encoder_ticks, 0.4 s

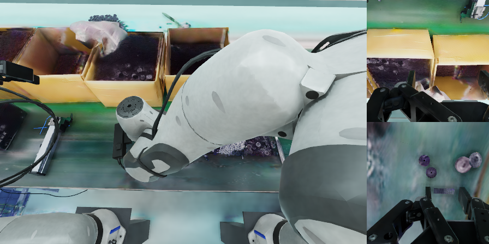R joints 48 25 9 -129 -7 154 145, 292 152 18, 0 1 -100, 99 14 0, 43. L joints 6 -59 16 -159 7 126 15, 346 427 380, 46 0 -89, -2 100 -1, 88. Camera 67 13 713, 46 1 -89, 3 -100 0
2589,2336,2148,585,1963,3797,3702,43,2116,1375,2232,243,2130,3487,2214,88

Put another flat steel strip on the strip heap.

2593,2347,2144,591,1960,3800,3705,43,2116,1375,2232,243,2130,3487,2214,88
